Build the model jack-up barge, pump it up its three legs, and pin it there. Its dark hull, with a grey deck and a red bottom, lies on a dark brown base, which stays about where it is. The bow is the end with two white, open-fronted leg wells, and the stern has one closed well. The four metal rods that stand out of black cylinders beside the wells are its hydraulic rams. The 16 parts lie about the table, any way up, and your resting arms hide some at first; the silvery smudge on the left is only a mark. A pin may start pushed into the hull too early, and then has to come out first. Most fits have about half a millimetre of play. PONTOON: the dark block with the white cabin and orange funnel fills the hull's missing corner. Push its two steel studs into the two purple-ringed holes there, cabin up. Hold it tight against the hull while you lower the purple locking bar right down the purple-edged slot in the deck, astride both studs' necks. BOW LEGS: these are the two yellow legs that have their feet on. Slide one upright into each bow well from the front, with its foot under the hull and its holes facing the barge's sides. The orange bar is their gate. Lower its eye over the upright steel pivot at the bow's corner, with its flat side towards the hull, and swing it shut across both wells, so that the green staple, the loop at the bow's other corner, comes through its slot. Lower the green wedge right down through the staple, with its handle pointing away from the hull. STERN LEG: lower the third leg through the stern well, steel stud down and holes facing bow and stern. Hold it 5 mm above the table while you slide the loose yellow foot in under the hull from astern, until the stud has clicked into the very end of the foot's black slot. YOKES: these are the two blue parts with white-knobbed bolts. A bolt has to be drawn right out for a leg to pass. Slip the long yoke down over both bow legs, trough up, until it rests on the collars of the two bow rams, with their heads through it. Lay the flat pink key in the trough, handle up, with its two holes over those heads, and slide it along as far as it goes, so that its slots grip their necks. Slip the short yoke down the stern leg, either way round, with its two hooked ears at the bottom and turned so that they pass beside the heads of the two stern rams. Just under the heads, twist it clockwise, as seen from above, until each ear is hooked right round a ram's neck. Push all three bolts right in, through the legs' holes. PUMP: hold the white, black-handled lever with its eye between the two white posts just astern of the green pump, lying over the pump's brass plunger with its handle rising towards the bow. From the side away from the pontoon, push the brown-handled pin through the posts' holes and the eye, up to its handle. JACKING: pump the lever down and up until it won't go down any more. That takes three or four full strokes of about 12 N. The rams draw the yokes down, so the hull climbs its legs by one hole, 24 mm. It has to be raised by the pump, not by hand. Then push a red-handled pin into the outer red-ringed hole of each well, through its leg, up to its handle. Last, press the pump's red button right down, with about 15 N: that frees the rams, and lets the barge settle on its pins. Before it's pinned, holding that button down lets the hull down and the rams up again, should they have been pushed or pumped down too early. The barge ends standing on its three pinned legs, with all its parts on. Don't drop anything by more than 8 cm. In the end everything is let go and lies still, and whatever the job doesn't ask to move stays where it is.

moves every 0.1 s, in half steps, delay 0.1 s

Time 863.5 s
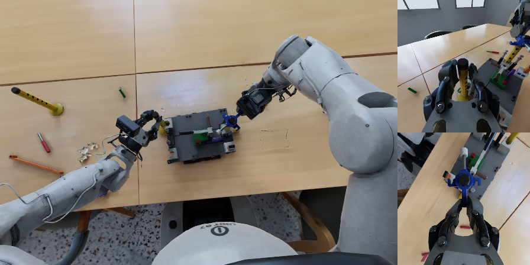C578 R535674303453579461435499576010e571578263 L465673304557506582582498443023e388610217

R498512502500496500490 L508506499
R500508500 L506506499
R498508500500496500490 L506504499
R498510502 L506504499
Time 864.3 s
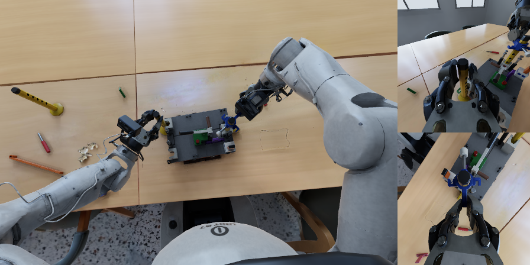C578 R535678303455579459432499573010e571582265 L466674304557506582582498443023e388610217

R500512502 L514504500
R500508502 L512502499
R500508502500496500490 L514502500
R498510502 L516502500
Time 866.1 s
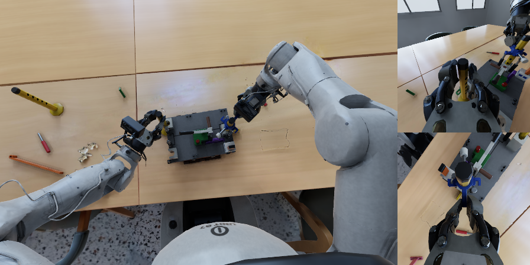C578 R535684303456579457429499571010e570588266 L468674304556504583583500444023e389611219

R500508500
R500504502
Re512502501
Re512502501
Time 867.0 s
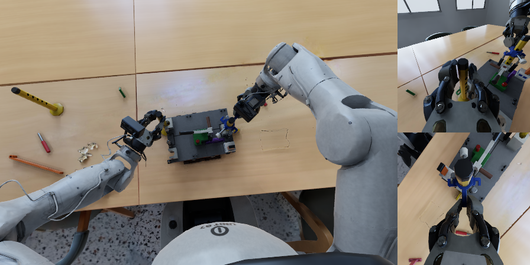C578 R535686303455579457430498571010e572589267 L468674304556504582583500444023e389611219

R502504496500508500490
R502502498500508500490
R502500498500508500490
R502500498500506500490
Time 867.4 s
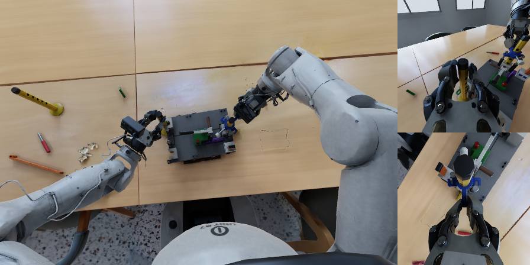C578 R535687303453579460434499575010e574588266 L468674304556504582583500444023e389611219

R500498498500506500490
R500500498
R502500500500504500490
R502500500500506500490
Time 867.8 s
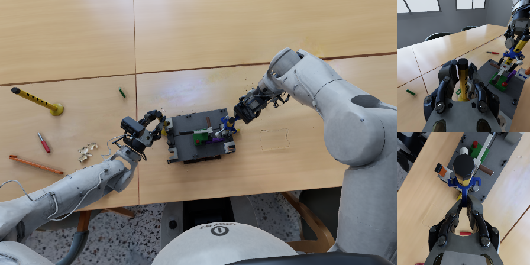C578 R535687302452579461436499577010e575587266 L468674304556504582583500444023e389611218

R502500498500506500490
R504500498500506500490
R504500498500510500490e494484495
R504500496502514500490e495480493
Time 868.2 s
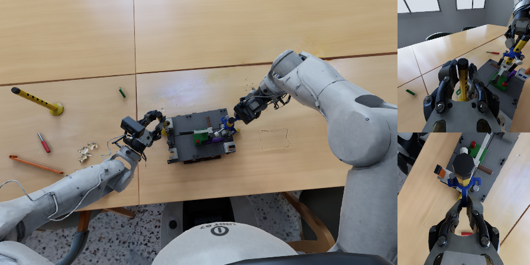C578 R535687302449578464440499580010e576585266 L468674304556504582583500444023e389611218

R504500496502514498490
R504500496500514498490
R505500494500520500490 L504502500502498500490
R505500492500526500490 L506502503
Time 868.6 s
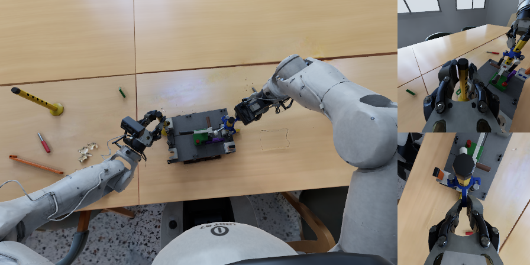C578 R536687301446579470449498586010e576582265 L468674304556504583583500444023e389612219

R500500500500500500490 L500500500
R500500500500500500490 L500500500
R498502502500506500490
hold
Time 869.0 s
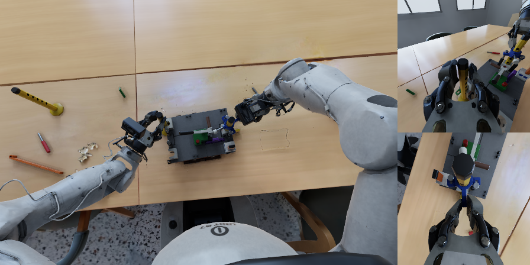C578 R536687301444579473455499589010e577580264 L468674304556504583583500444023e389612219

hold
hold
R500498498500504498490
R502496496502506498490
R503498494502510498490
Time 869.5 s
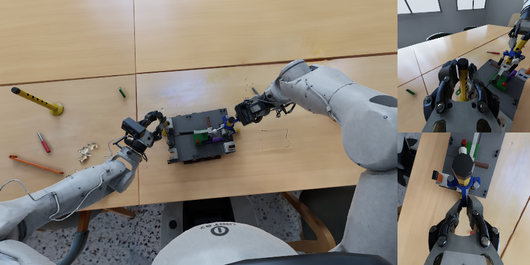C578 R536687301444579475457499590010e578579263 L468674304556503583583500444023e389612219

R503496494500514498490
R503498494500514498490
R503498494500516500490
R503498494500516500490 L502500502
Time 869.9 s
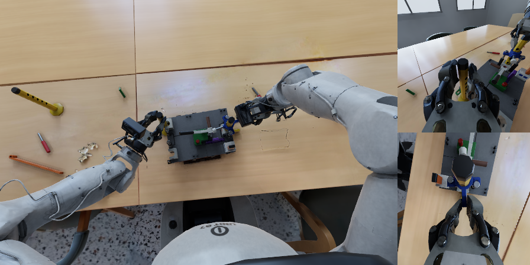C578 R537687300443580480466498594010e578575262 L468674304556503583583501444023e389612219

R503498494500516500490 L506500505498498498490
R503498494500516500490 L508500505
R503498494500516500490 L510500501500500496490
R502498496500512500490 L508500501
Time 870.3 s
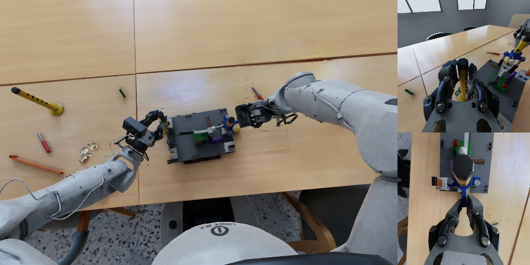C578 R537687299441580487477499597010e579572260 L469674304555503583583499445023e390613220

R502498498500508500490 L508500501
R502498498500506500490 L504500500
R502498498502506500490 L504498500
R502498498502506500490 L504498498
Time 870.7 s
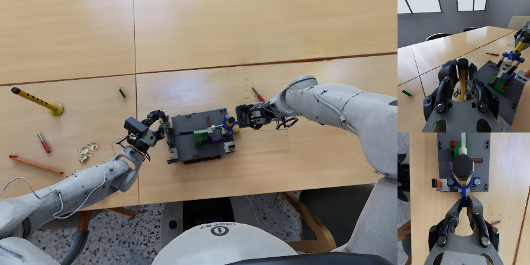C578 R537687298441580491482499598010e580571260 L470674304555502583583499445023e390613220

R502498498500506500490 L506498499500502498490
L504498498
L504498498
L504498498
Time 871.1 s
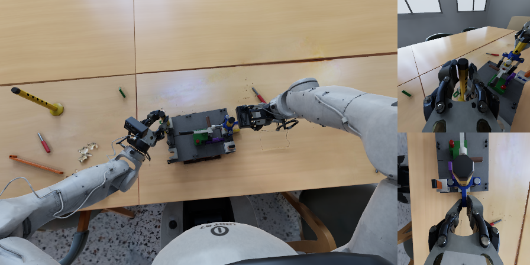C578 R537687298440580492485498599010e580570259 L471674304555502583583499445023e390613220

L504498498
L504498498
L504498498
L504498498
L502498498
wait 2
R500500500500502502518 L502498498500500498520
R498500500500502502518 L502498500500500498520
R500500500500500500515 L502498500500500500517
L496500504
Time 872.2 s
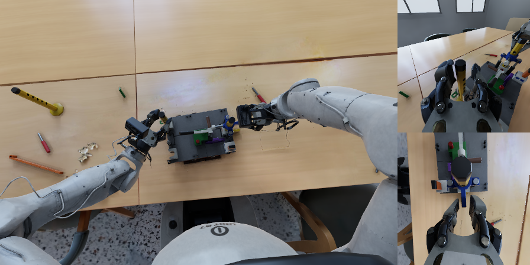C578 R537687298439579493487498599025e580570259 L472674304556501583583497444040e391614220

L494500503
L494500503
L494500503
R512486499 L476492481
R522472500 L456482459
R528462505 L445480450
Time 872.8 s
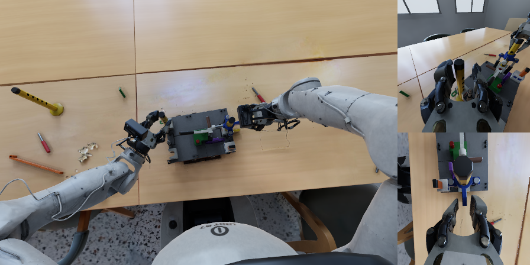C578 R539685298440580493486498599027e581568258 L470673301557502582582497443042e389612218

R517468488500500496500 L434484475498490500511
R509474471501500492500 L424488500496484498511
R502478460501498490500 L418488511496482496507
R493484453504498486473e490456467 L418490513496482496500
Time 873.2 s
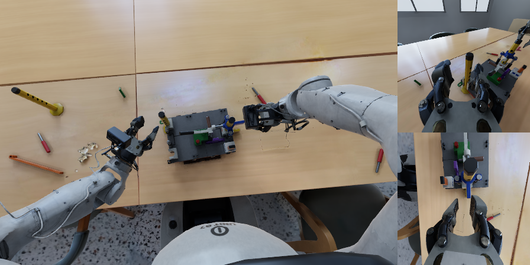C578 R542679295443582493486499599027e581562254 L458670296552502586586494448051e384608208

R482488444504500484473e480456466 L418492515496482498500e487492456
R471488436502498486484 L416490517498482498500e489494456
R481492458499498490500 L440496511498488498500
R469498474501498488500 L442498512498488500500
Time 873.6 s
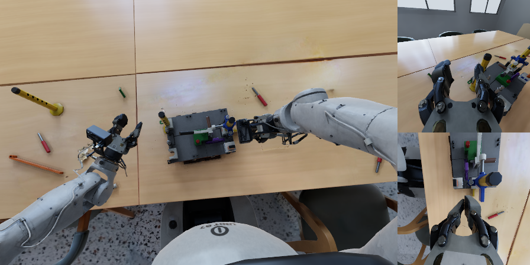C578 R539677284451587494485499599000e576554247 L444668299543503590590490457052e382606200

R450502478502498482500 L430496514496486498500
R437502471502496480500 L414492517494482497500
R460502481501496488500e461492486 L440492513498488500500
R457504489501496488500e469498492 L442492512498490502500
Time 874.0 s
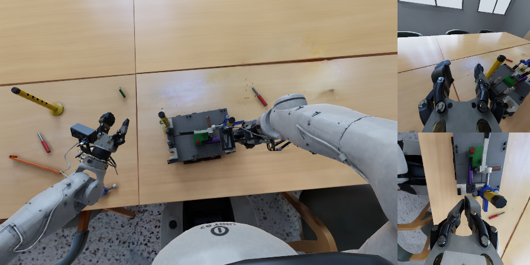C578 R530677280462592495484499599000e564551244 L433668301536505593593486465052e381604196

R442504494502498484500 L430492514494490499500
R427504490502496482500 L413490519494488499500
R454504495503496488500e480506500 L440490513498492502500
R457506509503496490500e500516518 L440492511496492502500
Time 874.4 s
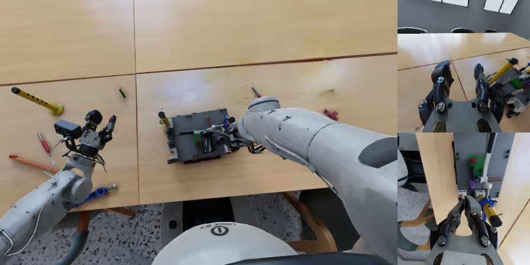C578 R520678279472596496483500599000e555551242 L421667303531508595594484471052e380603192

R445510522501500492500 L428492514494490499500
R429514524499498492500 L411488518494486499500
R456512515499498494500e497528528 L440490511496492500500
R460514518501498494500e510532535 L442490512496492502500
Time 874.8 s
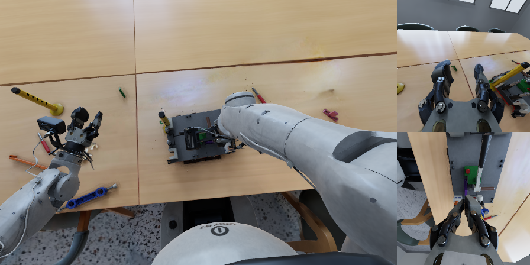C578 R511680283479598496483500598000e551555245 L410666306526512596595481476052e380601190

R455518525501498494500 L428492514494490499500
R442522530501498492500 L414488517494488499500
R464516518501500494500e499538530 L438490511496490502500
R482524514e524538537 L440490511498490502500
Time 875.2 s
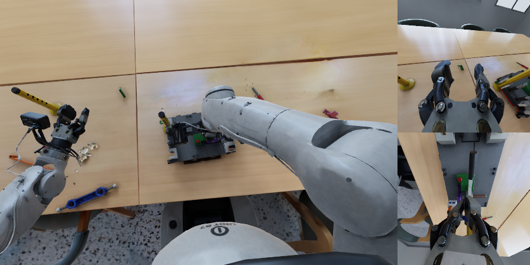C578 R503683288485599497482500598000e550562250 L398665308522516596596479481052e380600188

R492532513 L428490512494490499500
R496540516 L414490515494488499500
R499528512e517534526 L438488511498492500500
R500514504e524522521 L440492511496492500500
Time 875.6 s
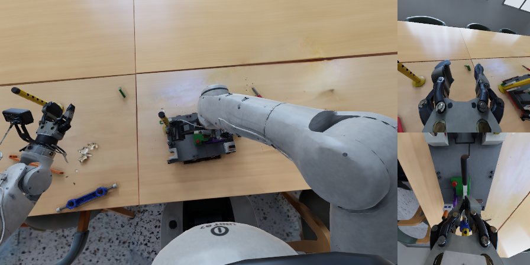C578 R502688291485599498482500598000e552568255 L386663311517519597597477487052e380600188

R496502498 L432494515494490499500
R496502498 L418490517494488499500
L444492512496492500500
L444492514495494508500
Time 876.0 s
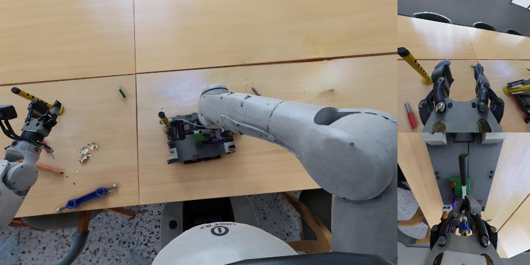C578 R502689292485599497482500598000e555571258 L375663313512523596597475493052e380600189

Re517510510 L432496517491492511500
Re519512510 L417490519490490515500
L444492512495494509500
L444492512495494509500e501512510
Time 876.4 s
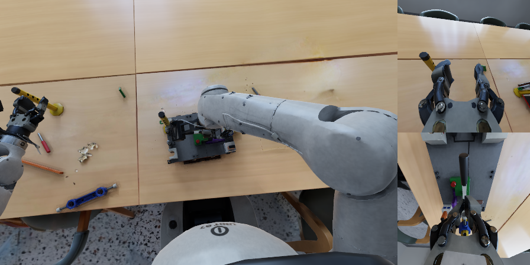C578 R502689291485599497482500598000e557572259 L363663316507530595598482498052e380600192

L432498517490492513500e502514516
L422500515490490513500
L445500510493492509500
L453498507495494508500
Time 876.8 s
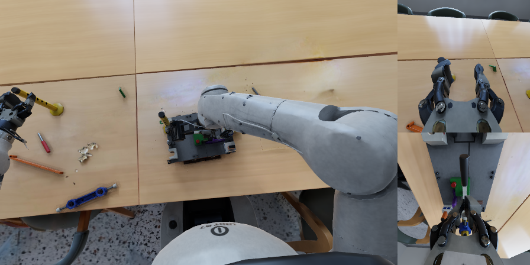C578 R502689291485599497482500598000e557572259 L352663319501536593599489503052e381602196

Re511506505 L455496509495494508500
Re513508508 L455494509495494508500
L463494508497496508500
L469494505497496506500
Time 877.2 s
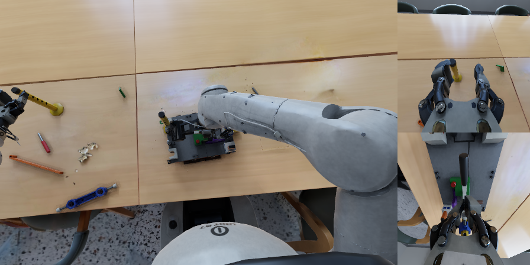C578 R502689291485599497482500598000e559573260 L345663321497539592600494506052e381603200

L473496503498496504500
L477496504498496504500
L480496502
L480496502500496504500
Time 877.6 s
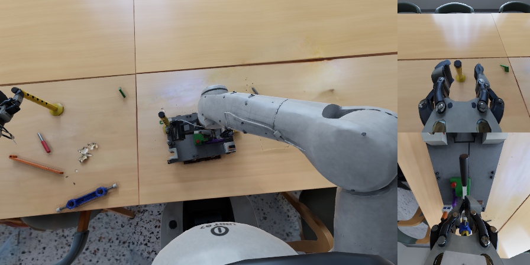C578 R501689291485599497482500598000e559573260 L342663322495541591600496507052e382604202

L480496502
L480498502498496504500
L484498500
L488496499
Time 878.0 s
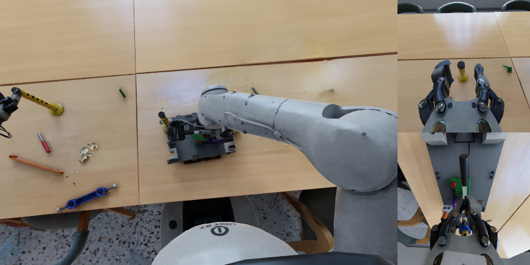C578 R501689291485599497482500598000e559573260 L339663323493541591600498508052e382604204

L490496497
L492496497
L492496497
L490496497
L488496497
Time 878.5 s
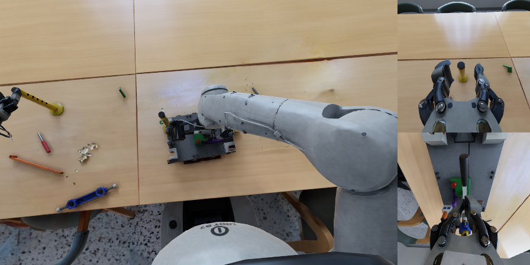C578 R501689291485599497482500598000e559573260 L339663323493541591600498508052e382604204

L490496497
L490498497
L490498497
L490498497
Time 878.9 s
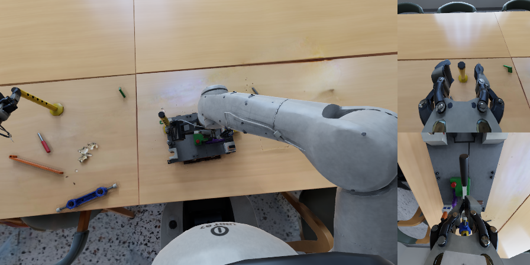C578 R501689291485599497482500598000e559573260 L339663323493541591600498508052e382604204

L492498497
L494498497
L494498497
L494498497
L494498497
L494498497
L494498497
L494498497
L494498497
L494498497
hold
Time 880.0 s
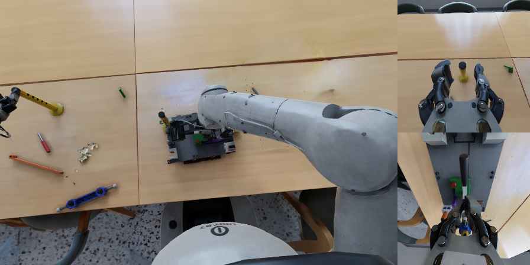C578 R501689291485599497482500598000e559573260 L338663323493541591600498509052e382604204

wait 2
R506498501 L498504502
R510496501498498500500 L498508504
R512494501 L503512506
R508496503 L506512505
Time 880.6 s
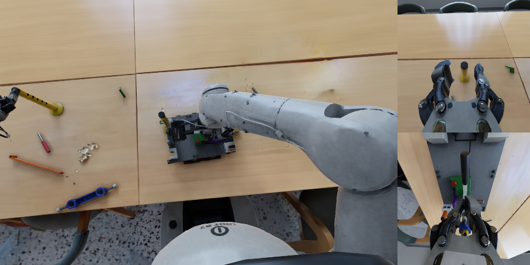C578 R503689291485599496481501598000e560573260 L337663323492541591600499510052e383605205

R508496505 L504512504500504500500
R510498501 L503512506
R514498502 L501514506
R512500501 L504510504
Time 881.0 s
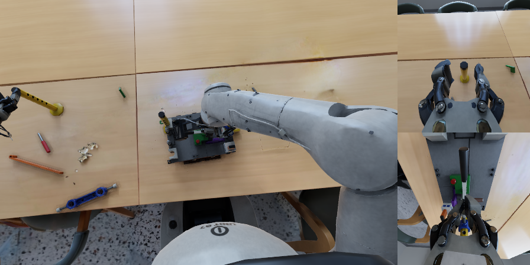C578 R504688292484599496481501598000e561572260 L337665324493541591600499508052e383606207

R512500501 L504510504
R514500502 L503512506
R516500502 L503514506
R512500501 L504510504
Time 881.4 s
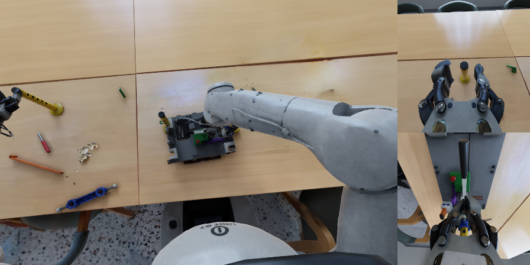C578 R506688292484599496481501598000e562572260 L337666324493541591600499508052e384607208

R512500501 L504510504
R514498502 L503512506
R516498502 L505514507500504500500
R510500501 L504510504
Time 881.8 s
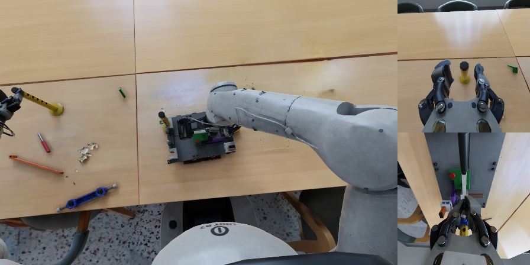C578 R508688293484599496481501598000e563572260 L337668325493541591600499508052e385608210

R510500499 L502512504
R512500499e516500502 L504514504
R514500502e518500502 L505516507
R506500501 L504510504
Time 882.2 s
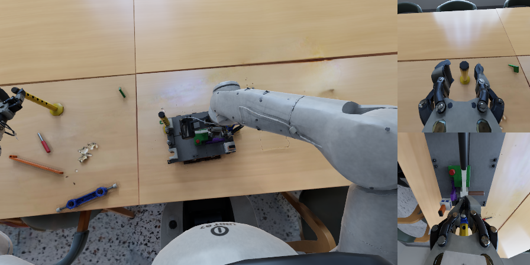C578 R510688293484599496481501598000e565572260 L337670326494541591600500507052e386610212

R506502497 L504510504
R508502497 L503512506
R510502497 L505514507
R508502499 L504510504
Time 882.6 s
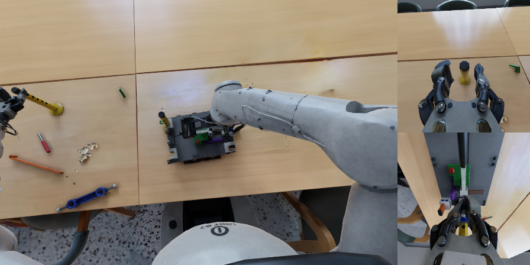C578 R510688294484599496481501598000e566572260 L337672327494541591600500507052e387611214

R510502499 L504510504
R512502499 L503512506
R514502500 L505514507
R512502497 L504510504
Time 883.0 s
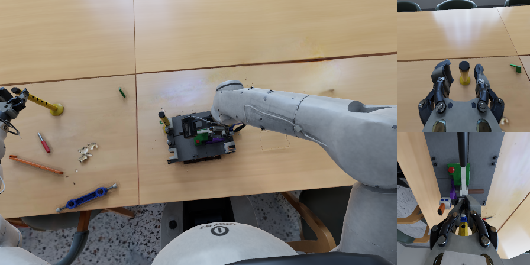C578 R511688294483599496481501598000e567572260 L337673327494541591600500507052e388613216

R512502497 L504510504
R512502499 L503510506
R512502499 L505512509
R512504499 L503508506
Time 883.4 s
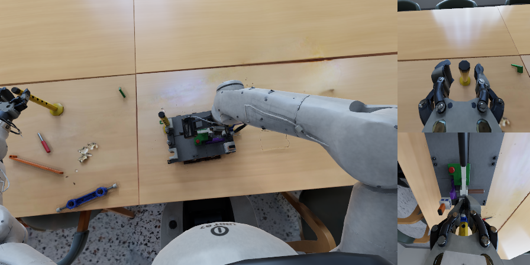C578 R511688294483598496481500598000e567572260 L337675328494542591600500507052e390615218

R512504499 L504504504
R512502499 L504502502
R512502499 L506502503
R512504499 L506502503
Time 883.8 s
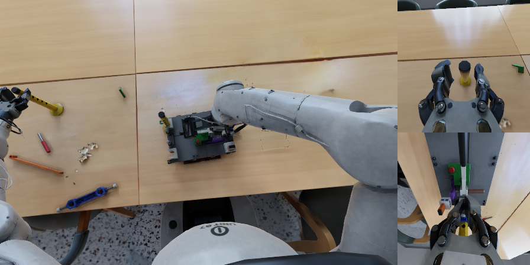C578 R511688294483599496481500598000e567572260 L337676328494542591600500507052e390616219

R512504499 L504502502
R512502499
R512502499
R512504499
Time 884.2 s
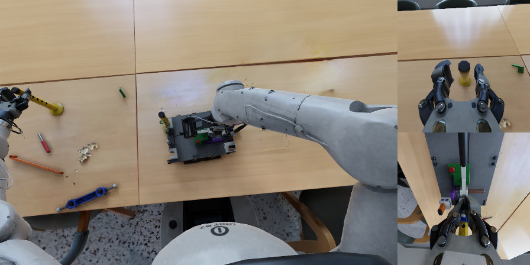C578 R511688294483599496481500598000e567572260 L337676329494542591600500507052e391616219

R512504499 L504500500
R512504499
R512502499
R512502499 L496498500
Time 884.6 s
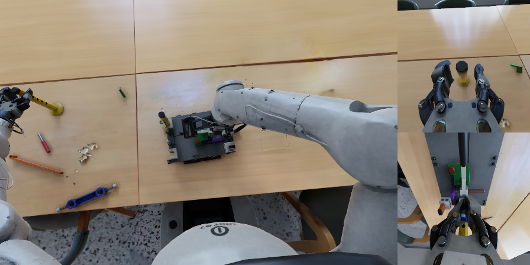C578 R511688294483598496481500598000e567572260 L338676329495541591600499506052e391616219

R512504499 L496498500
R512504499
R512504499
R512502499
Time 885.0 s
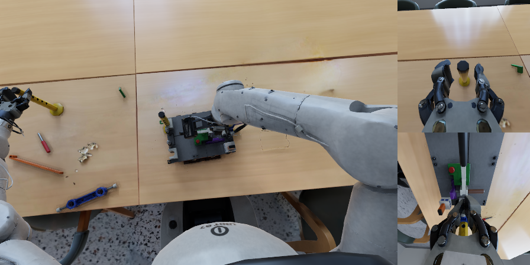C578 R511688294483598496481501598000e567572260 L337676329494541591600499507052e391616219

R512502499
R506500499
R500496498 L502500500
R496494498 L502500500498502500500
R494494497 L502500500
R490492497
R488490497 L504500502
